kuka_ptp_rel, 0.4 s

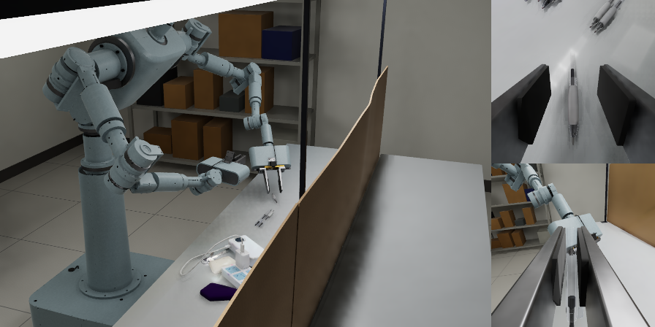R joints 5 61 -2 -94 15 -20 39, 354 53 208, 11 99 -3, 99 -11 -10, 9. L joints -6 38 9 -109 -31 19 -23, 431 209 46, 34 -62 -71, -87 -49 0, 42. Camera 1001 -1676 867, -32 88 -34, 94 34 0

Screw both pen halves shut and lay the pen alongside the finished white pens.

R: PTP_REL {A1 -0.63, A2 2.91, A3 2.58, A4 -7.07, A5 -6.10, A6 22.86, A7 5.50}
R: GRIP(3.5)
L: GRIP(42.3)
